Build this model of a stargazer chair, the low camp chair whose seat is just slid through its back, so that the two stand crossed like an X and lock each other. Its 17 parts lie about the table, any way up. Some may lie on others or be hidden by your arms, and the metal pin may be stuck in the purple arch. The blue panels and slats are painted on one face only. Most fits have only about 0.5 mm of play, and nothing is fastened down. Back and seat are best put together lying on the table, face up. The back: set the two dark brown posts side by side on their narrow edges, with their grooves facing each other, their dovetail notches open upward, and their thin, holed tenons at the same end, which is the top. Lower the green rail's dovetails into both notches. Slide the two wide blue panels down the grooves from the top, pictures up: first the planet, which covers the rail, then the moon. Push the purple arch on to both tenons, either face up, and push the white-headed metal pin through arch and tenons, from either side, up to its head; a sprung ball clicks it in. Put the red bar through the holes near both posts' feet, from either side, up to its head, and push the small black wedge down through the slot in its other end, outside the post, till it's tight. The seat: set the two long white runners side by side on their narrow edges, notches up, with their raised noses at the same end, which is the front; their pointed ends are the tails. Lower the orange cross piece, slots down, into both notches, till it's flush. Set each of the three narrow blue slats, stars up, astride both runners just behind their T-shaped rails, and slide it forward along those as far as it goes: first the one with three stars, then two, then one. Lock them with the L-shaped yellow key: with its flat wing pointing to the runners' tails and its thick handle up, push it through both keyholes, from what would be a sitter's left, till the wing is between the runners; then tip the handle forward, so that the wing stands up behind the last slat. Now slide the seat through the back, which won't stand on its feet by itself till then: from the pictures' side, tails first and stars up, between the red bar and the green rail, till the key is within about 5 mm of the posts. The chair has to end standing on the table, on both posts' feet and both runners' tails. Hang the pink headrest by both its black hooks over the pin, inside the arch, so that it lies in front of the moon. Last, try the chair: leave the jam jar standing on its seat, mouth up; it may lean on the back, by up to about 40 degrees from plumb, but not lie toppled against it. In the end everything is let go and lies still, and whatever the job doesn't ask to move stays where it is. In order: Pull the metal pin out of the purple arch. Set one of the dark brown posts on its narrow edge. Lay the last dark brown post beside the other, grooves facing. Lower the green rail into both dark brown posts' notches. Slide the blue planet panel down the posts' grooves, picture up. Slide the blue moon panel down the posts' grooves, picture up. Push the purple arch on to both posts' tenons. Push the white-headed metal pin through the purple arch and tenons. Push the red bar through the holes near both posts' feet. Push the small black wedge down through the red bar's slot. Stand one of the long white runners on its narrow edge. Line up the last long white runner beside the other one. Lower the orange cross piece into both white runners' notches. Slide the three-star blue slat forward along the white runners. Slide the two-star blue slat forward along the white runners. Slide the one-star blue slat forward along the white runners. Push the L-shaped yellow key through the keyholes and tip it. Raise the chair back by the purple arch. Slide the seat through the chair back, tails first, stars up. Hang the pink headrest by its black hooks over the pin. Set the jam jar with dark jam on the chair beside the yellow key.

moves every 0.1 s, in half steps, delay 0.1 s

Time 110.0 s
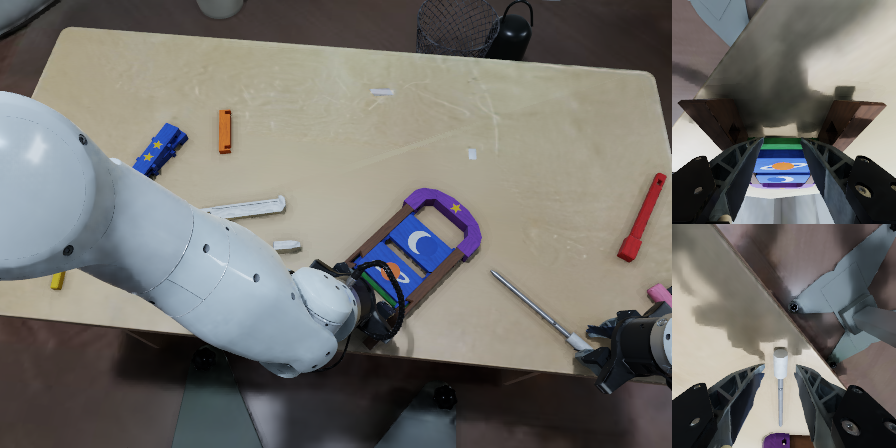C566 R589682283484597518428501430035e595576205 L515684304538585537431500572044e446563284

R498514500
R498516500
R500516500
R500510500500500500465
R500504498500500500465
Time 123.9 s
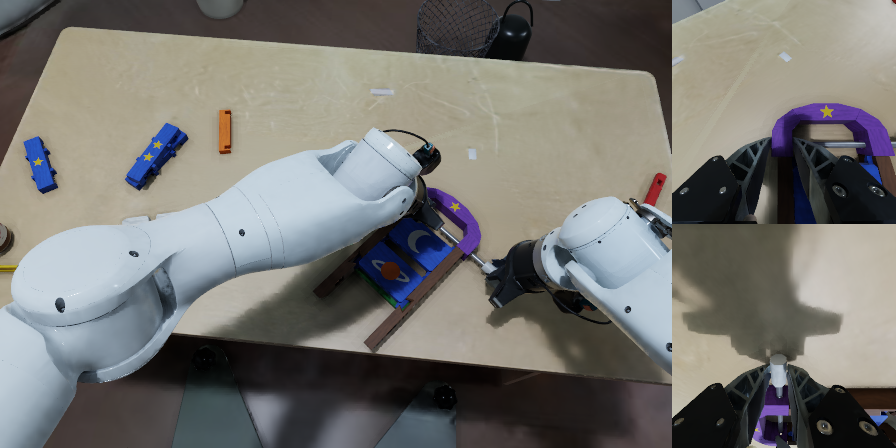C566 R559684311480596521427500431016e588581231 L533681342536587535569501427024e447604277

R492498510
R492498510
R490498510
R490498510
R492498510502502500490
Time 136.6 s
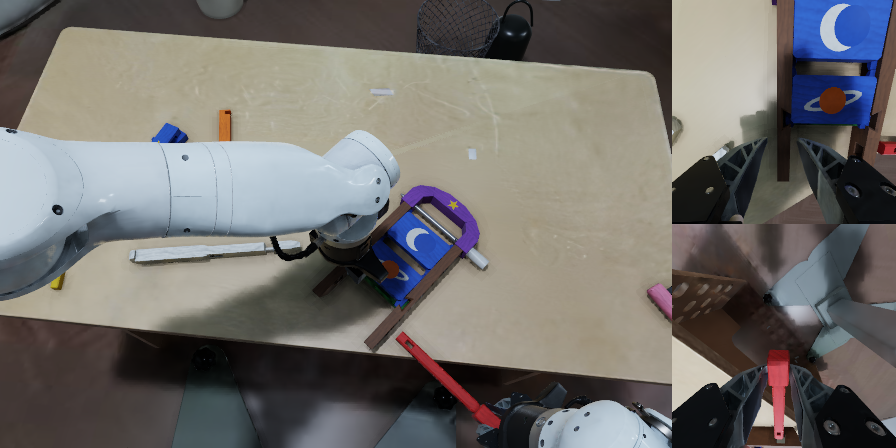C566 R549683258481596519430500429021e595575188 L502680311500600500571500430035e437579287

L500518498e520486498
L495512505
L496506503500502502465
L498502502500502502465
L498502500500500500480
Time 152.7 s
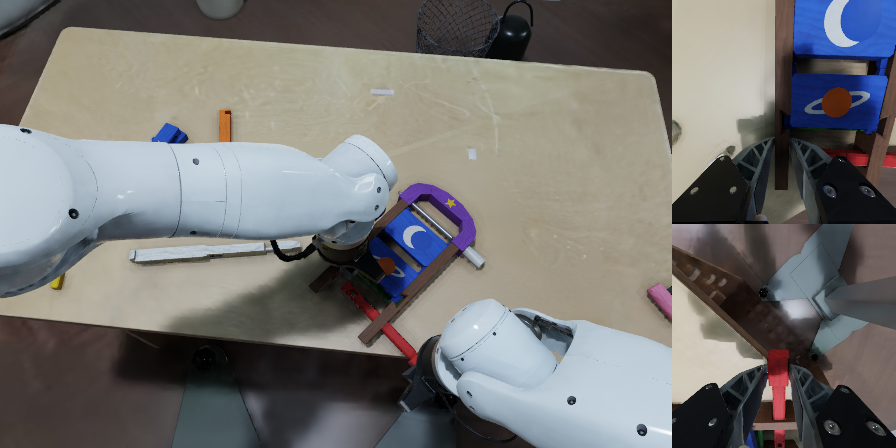C566 R528682276487599511426498433021e588572230 L501683313499600501571501430016e439578286

R490502510e488486523 L506502491
R493500507 L506502491
L506502491
L506502491
L506502491
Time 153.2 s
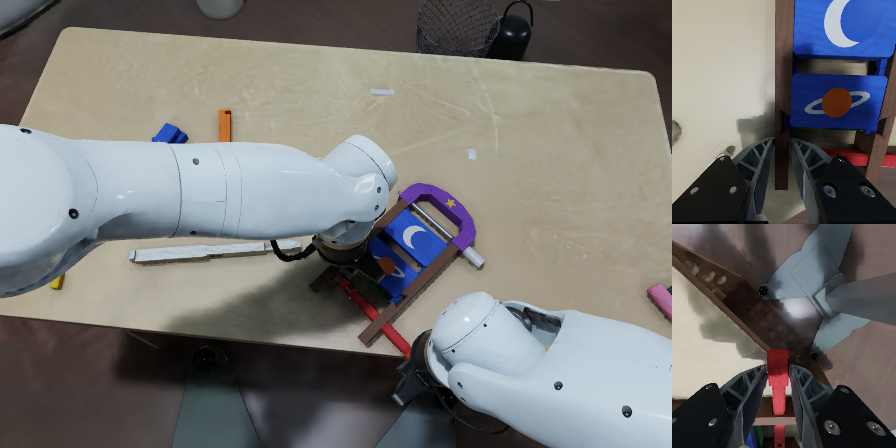C566 R526683278487599511426498433021e587571234 L501683313499600501571501430016e439578286

L506502491
L506502491
L506502491
L506502491
L506502491
R500500502 L506502491
R499500504 L506502491
R497502505502498500490 L506502491
R497502505 L506502491
R496502503 L506502491
R496502503e492492512 L506502491
R496500503e492490514 L506502491
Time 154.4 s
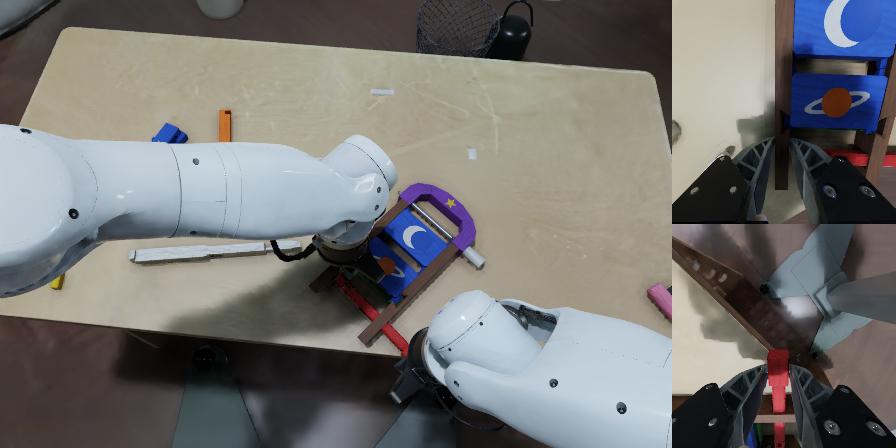C566 R525683279487598513426499432021e586571235 L501683313499600501571501430016e439578286

R498500502 L506502491
R496502503 L506502491
R497502505 L506502491
R497500505 L506502491
R497500505 L506502491
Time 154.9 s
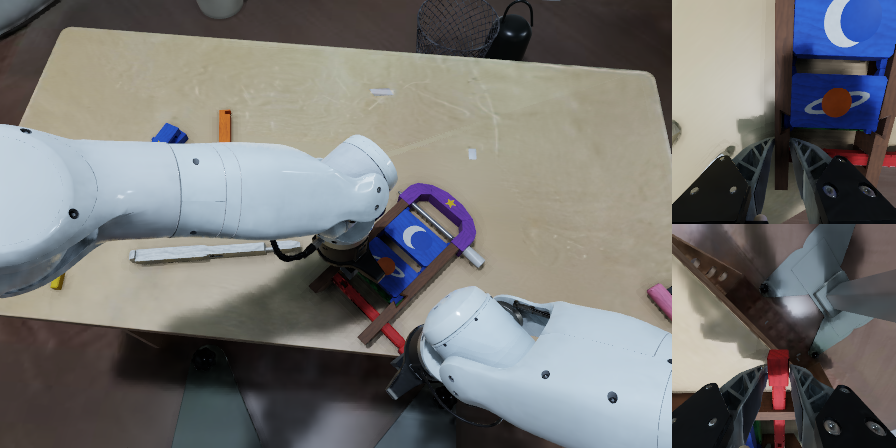C566 R525683280488598512426499432021e585570237 L501683313499600501571501430016e439578286

R495500505 L506502491
R495500505 L506502491
R495500505 L506502491
R495500505 L506502491
R492500510e489492516 L506502491
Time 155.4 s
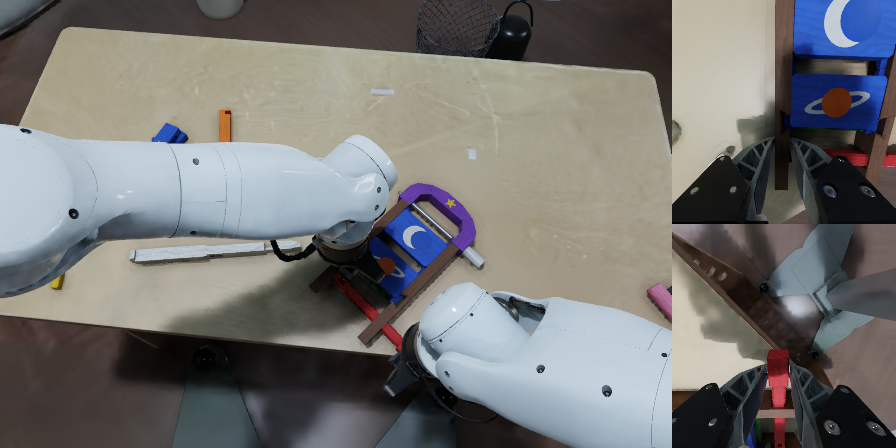C566 R524683281488599512426499432021e584569238 L501683313499600501571501430016e439578286

R488500512e486492521 L506502491
R500500500500500500490 L506502491
R500500500 L508502490
L508502488
L508502490
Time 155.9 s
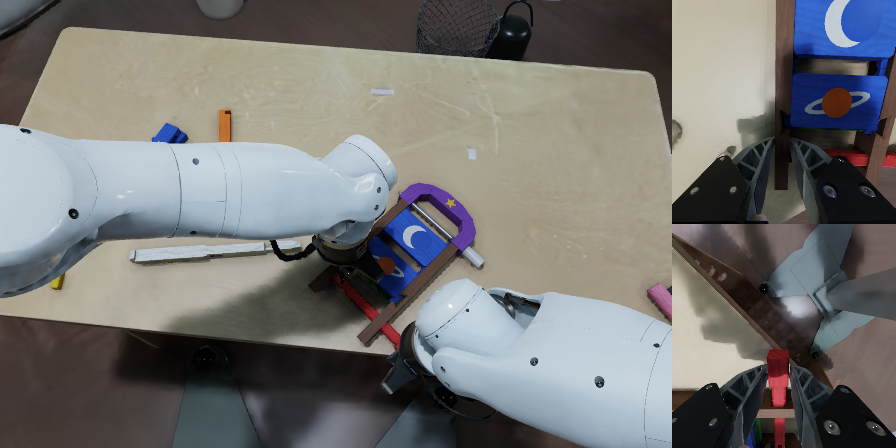C566 R523683281488599511426499432021e583568240 L501683313499600501571501430016e439578286

L508502490
R503500495498500498490 L508502490
R509498492 L508502490
R512498490497498496490 L508502490
R514498487 L506502491
R507500493 L506502491
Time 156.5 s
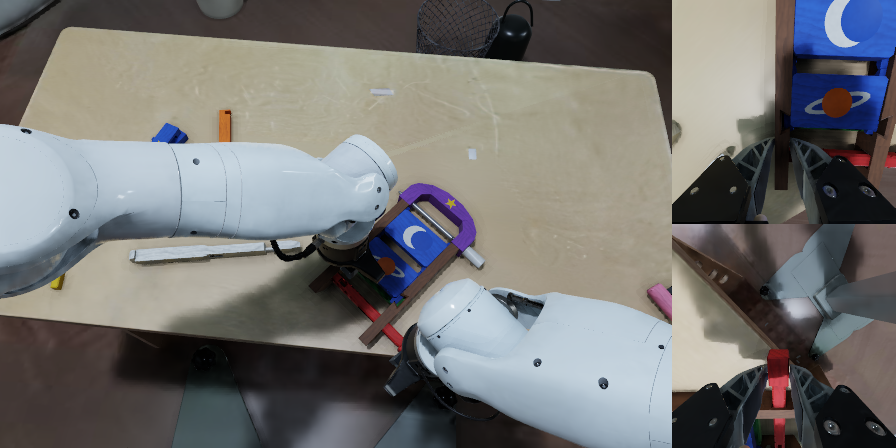C566 R525682280489599510427499432021e583568240 L501683313499600501571501430016e439578286

R500500498e492492510 L506502491
R496502503e488490514 L506502491
R499502504 L506502491
L506502491
R498500502 L506502491
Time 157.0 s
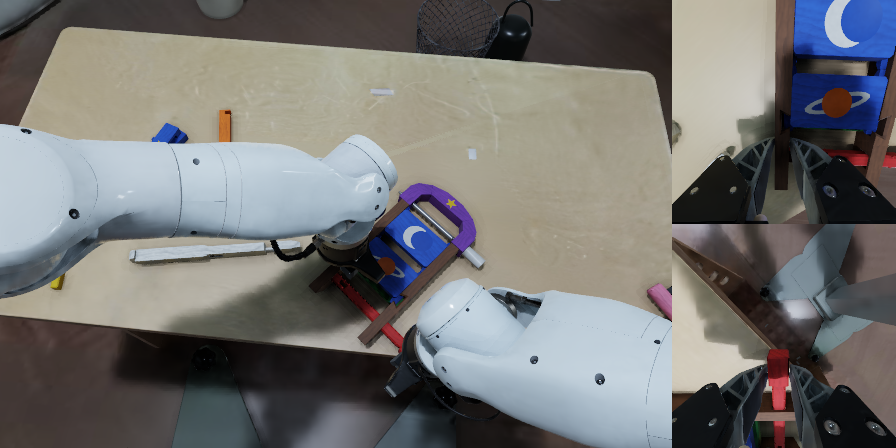C566 R525683280490599510427499432021e582566240 L501683313499600501571501430016e439578286

R496502503502500502490 L506502491
R496502503505500503490 L506502491
R497502505505500503490 L506502491
R502502500503500504490 L506502491
R502502498 L506502491
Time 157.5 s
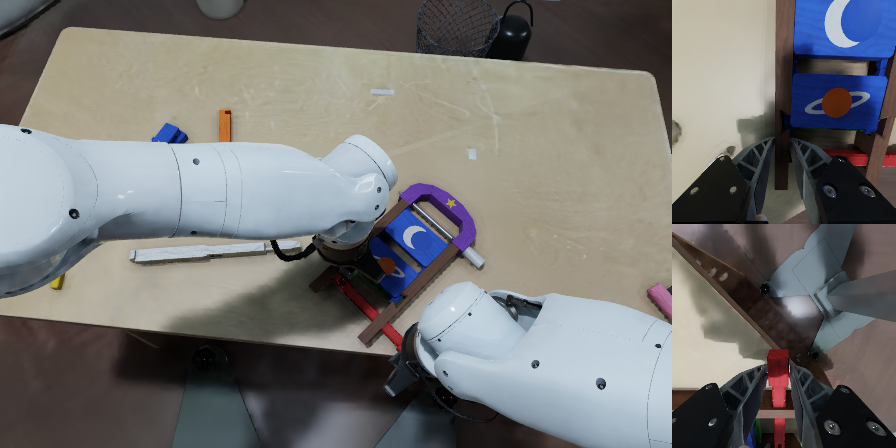C566 R524683281487598513427499432022e583567240 L501683313499600501571501430016e439578286

R502504498502500502490 L506502491
L506502491
R500504498502500502490 L506502491
R500504498503500504490 L506502491
R500504500503500504490 L506502491
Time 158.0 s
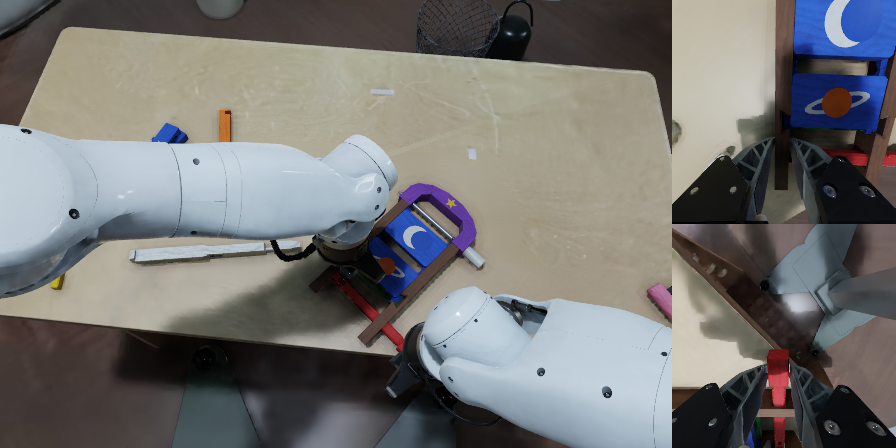C566 R524683281486598514427499432021e584567239 L501683313499600501571501430016e439578286

R498504500 L506502491
R500500500 L506502491
L506502491
L506502491
L506502491
R503500495 L506502491
R508500490 L506502491
R508502490 L506502491
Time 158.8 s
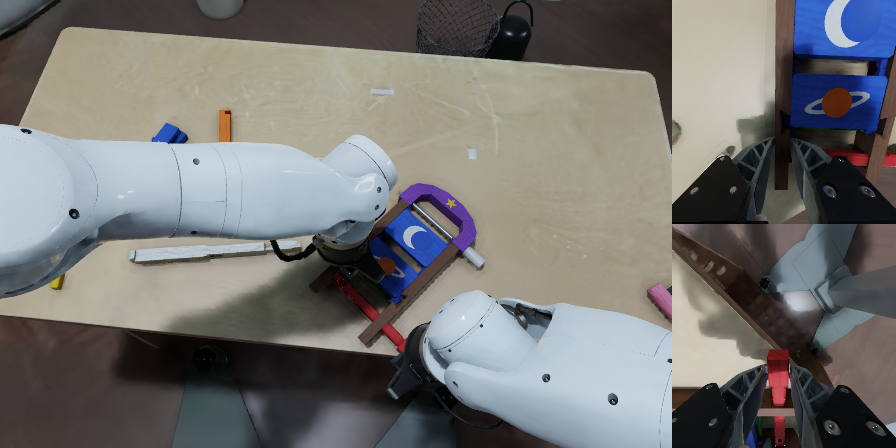C566 R525683280485598515427499432021e584567237 L501683313499600501571501430016e439578286

R508502490 L506502491
R510500488 L506502491
R508500490 L506502491
R503500495 L506502491
L506502491
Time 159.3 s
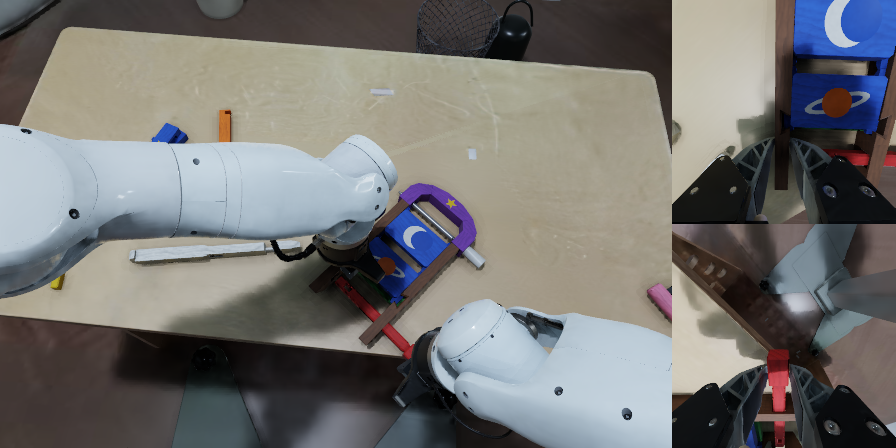C566 R526683278485598515427499432021e586567235 L501683313499600501571501430016e439578286

L506502491
L506502491
L506502491
L506502491
L506502491
L506502491
R500502502 L506502491
L506502491
R501502504502500500490 L506502491
R501502506504498499490 L506502491
R499502506 L506502491
R497500505 L506502491
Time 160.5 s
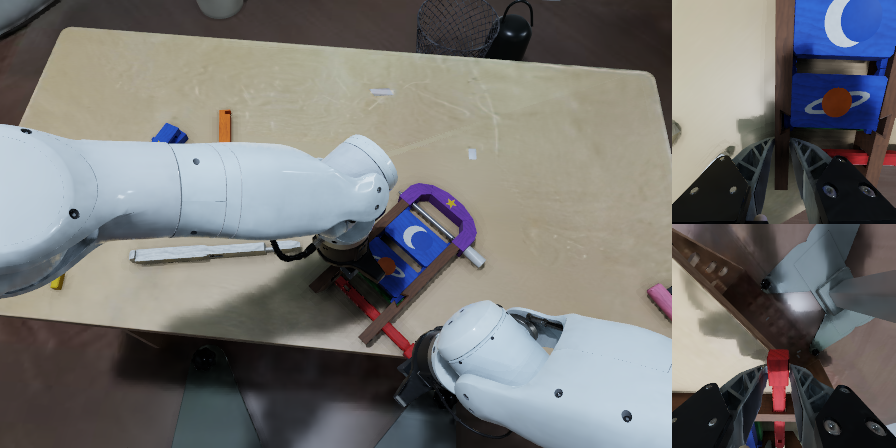C566 R526683279485597516428501431021e586567235 L501683313499600501571501430016e439578286

R495500505 L506502491
R495500507 L506502491
R495500507 L506502491
R495500507 L506502491
R495500507 L506502491
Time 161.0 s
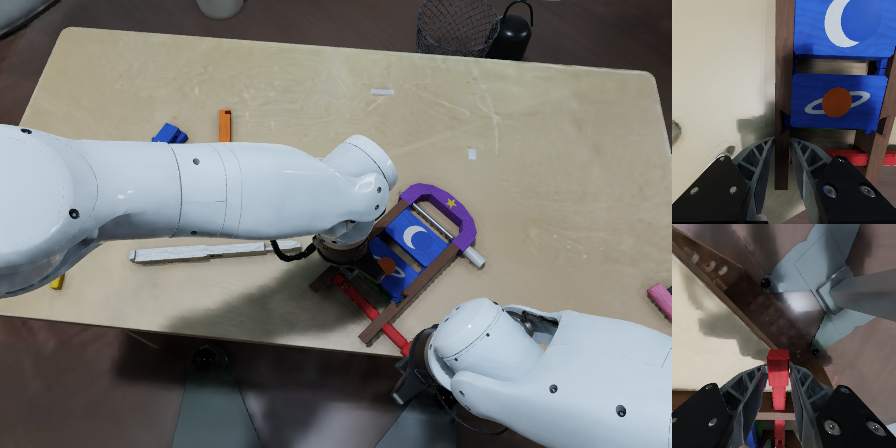C566 R525683280485598516428500431021e585567236 L501683313499600501571501430016e439578286

R495500507 L506502491
R493500507 L506502491
R492498510 L506502491
R488498514 L506502491
R485496517 L506502491
